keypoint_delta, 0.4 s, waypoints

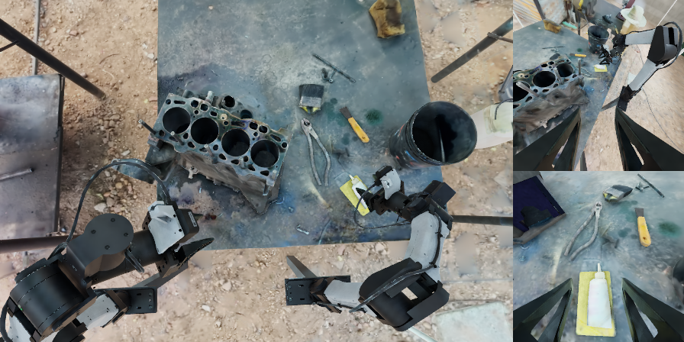R 341 891 113, -48 68 56, 80 7 60, 68. L -105 551 -15, 75 61 26, 47 -22 -85, 48. Camera 981, 0 99 17, 100 0 0

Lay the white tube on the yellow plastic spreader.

R502474503502502507509491513 L500500500502499496498501504
